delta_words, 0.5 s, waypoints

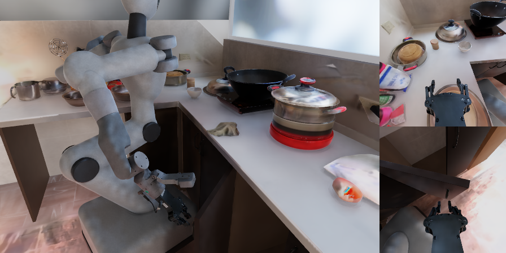R -13 615 593, 63 77 -7, -17 6 -98, 25. L -318 309 1616, 76 60 27, 32 2 -95, 70. Camera 501, 0 42 91, 100 0 0

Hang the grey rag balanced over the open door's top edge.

R right 9 up 114 away 6 tipaway 11 ccw 17 tipright 2 open 1
